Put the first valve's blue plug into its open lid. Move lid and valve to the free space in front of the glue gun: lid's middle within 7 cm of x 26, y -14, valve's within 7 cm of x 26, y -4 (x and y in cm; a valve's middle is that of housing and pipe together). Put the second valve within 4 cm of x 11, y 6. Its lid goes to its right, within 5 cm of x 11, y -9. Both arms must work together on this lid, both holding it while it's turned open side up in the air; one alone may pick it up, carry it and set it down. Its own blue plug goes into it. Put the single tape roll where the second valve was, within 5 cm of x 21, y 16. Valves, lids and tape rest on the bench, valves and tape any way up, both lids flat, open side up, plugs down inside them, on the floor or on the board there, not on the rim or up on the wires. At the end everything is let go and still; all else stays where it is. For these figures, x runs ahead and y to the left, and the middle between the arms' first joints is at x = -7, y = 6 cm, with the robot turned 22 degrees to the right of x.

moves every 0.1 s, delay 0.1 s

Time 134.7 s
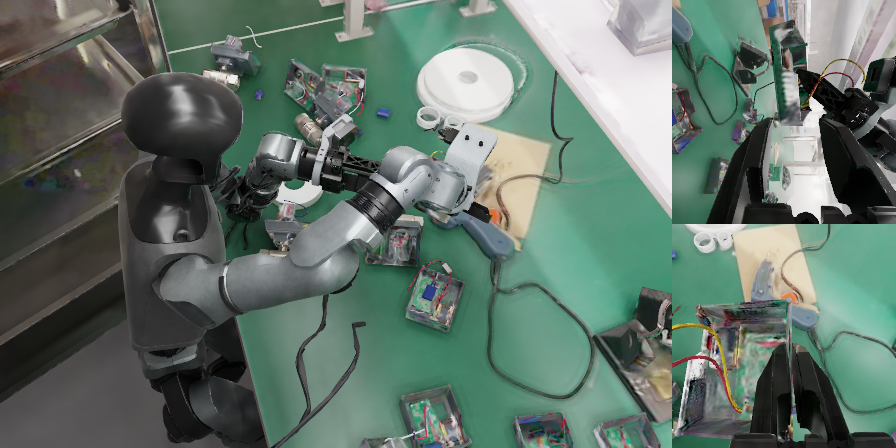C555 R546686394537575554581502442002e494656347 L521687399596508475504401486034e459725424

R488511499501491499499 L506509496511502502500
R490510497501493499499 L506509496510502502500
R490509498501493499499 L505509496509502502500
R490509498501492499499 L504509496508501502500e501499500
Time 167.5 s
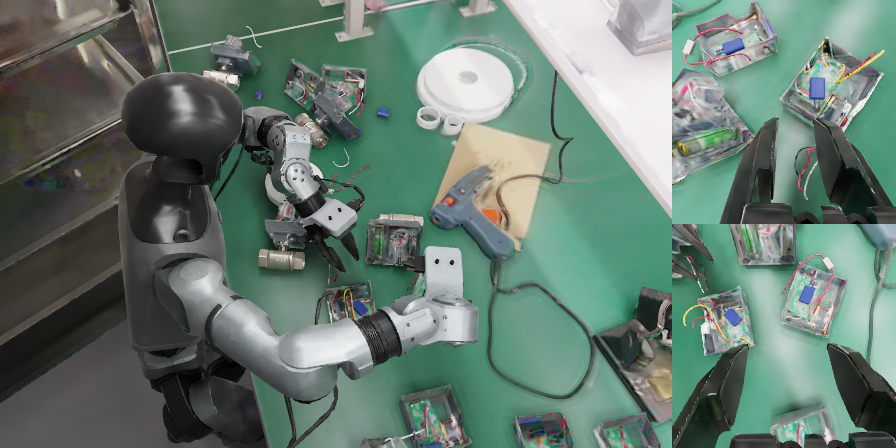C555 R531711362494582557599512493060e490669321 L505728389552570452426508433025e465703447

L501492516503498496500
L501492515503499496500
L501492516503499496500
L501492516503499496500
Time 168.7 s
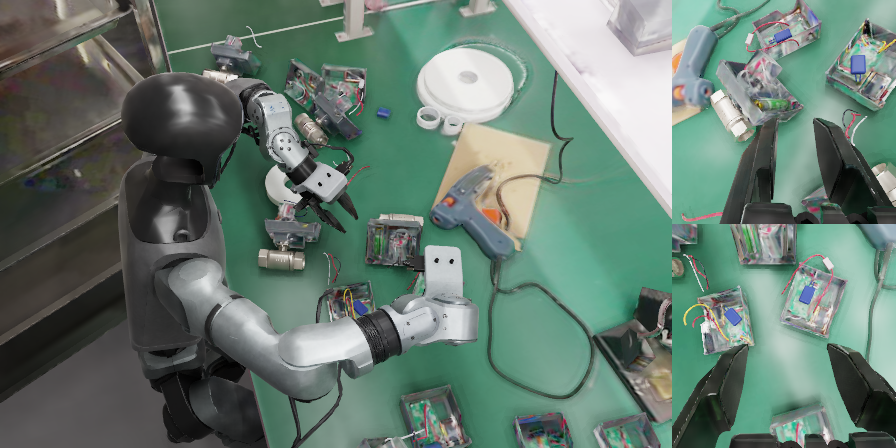C555 R531711362494582557599511494060e490668322 L505720404563568462432525431025e457695456

R499503498 L502494514504498496500
L501494514504498496500
L501494516505498496500
L500493517505497496500
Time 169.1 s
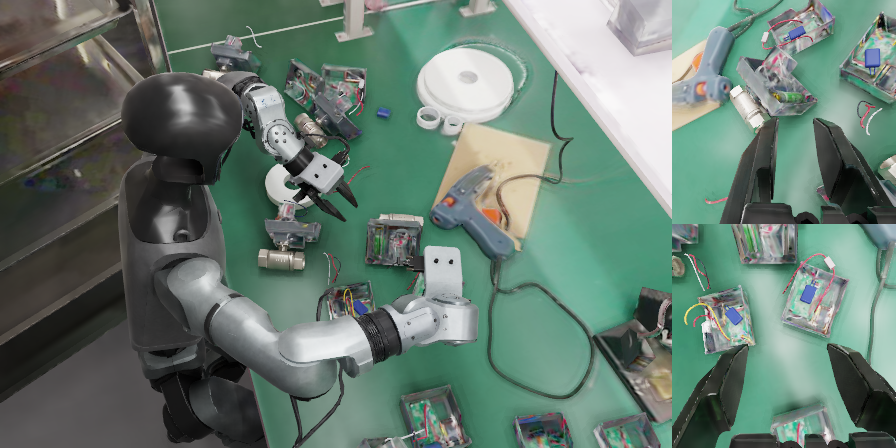C555 R531711362494582557599512494060e490667322 L505718409567567466434531432025e454693458

L500494516505497496500
L500495514504498497500
L501495513504498497500e490490505
L502495512504498497500e490490504
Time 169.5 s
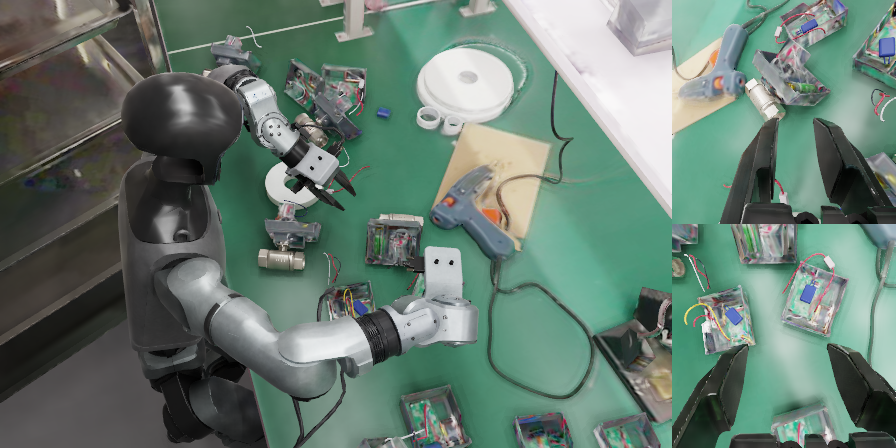C555 R531711362494582557599512493060e490667322 L505716413569566471436537432025e451691459

L501496510503498497500
L501497509502498498500
L501496510502498498500
L502496508502498498500
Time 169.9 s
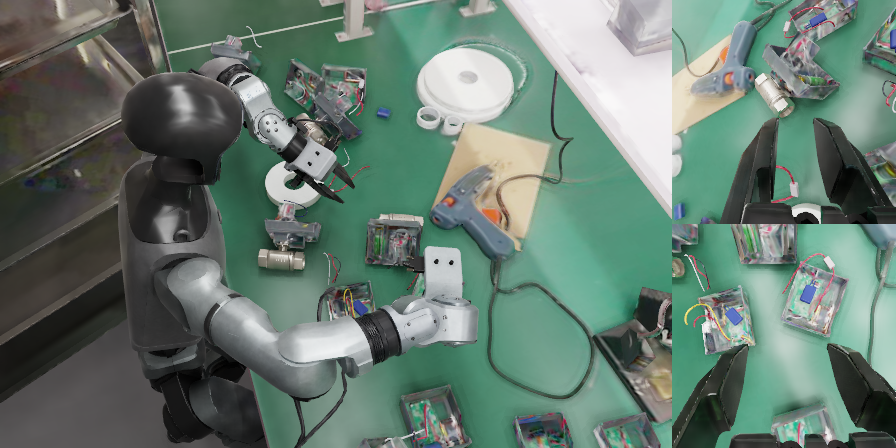C555 R531711362494582557599512493060e490667322 L505715416571565473438540433025e448689460

L502497508502498498535
L501497508502498499535
L501497509502498498522
L501497508502498498500
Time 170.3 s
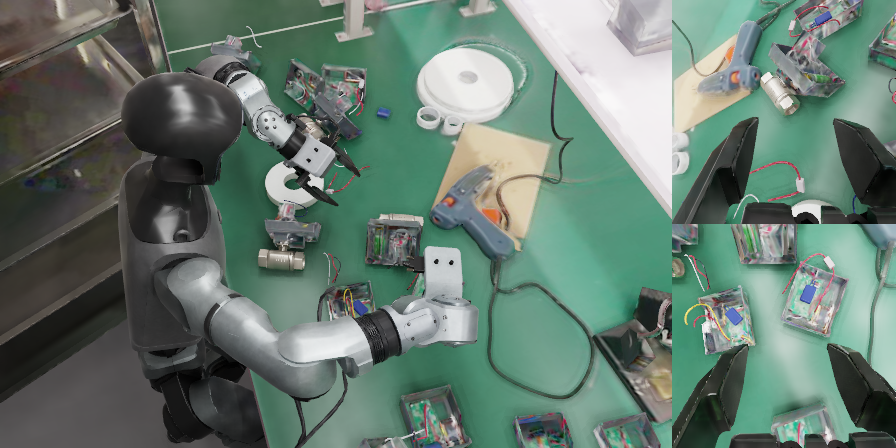C555 R531711362494582557599512493060e490667322 L505714417572564475439542433056e447688461

L502497508502498498500
L502497507502498498500
L502497508503498498500
L501497508503498499500
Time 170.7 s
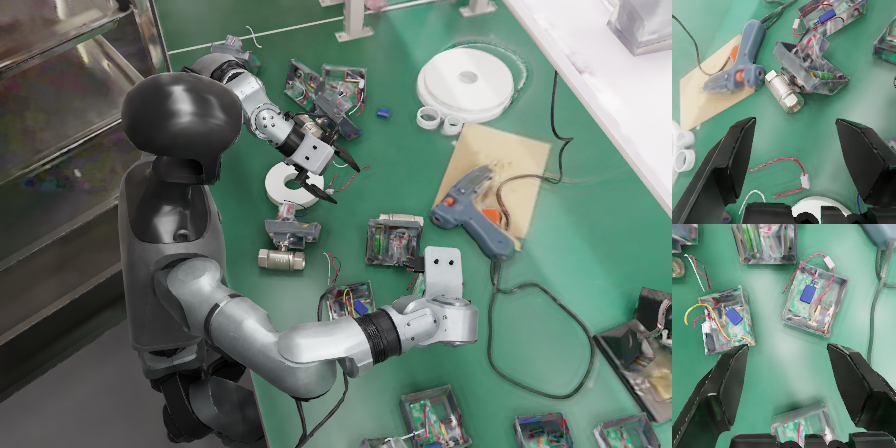C555 R531711362494582557599512493060e490667322 L504713419573564476440544434060e446688461

L501497509502498499500
L501497509502498499500
L502497509502498498500
L502497508502498498500
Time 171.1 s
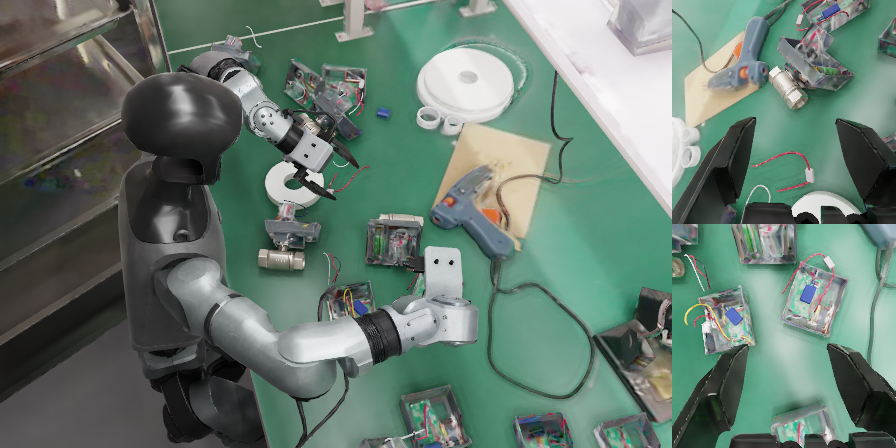C555 R531711362494582557599512493060e490667322 L504712420574564478440546434060e445687461

L502497507502498498500
L502498506
L502499505
L502499505
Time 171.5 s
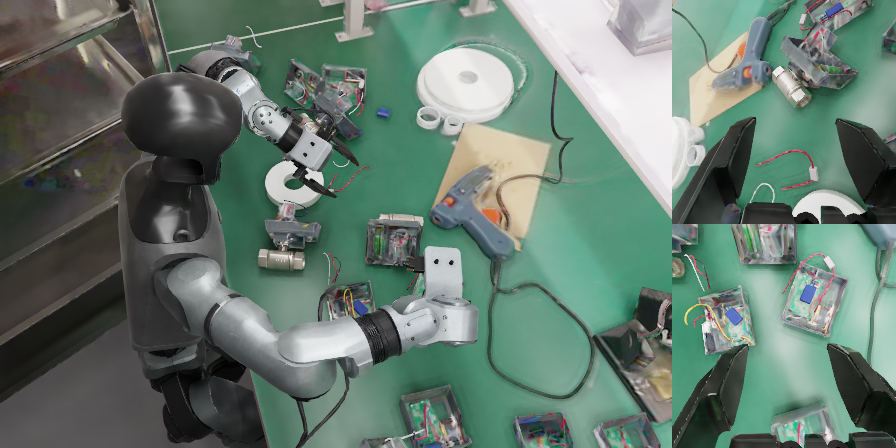C555 R531711362494582557599512493060e490667322 L504712421575563479441548435060e444686462

L502499504
L502499504
L501499504
L501499504
L501499504
L501499504
L501500504
L501500503
L501500504
L502499504
L501500504
L501500503
L501500503
L502499504
L501500503
L501500503
L501500503
L501500503
L502499503
L502499503
L501500503
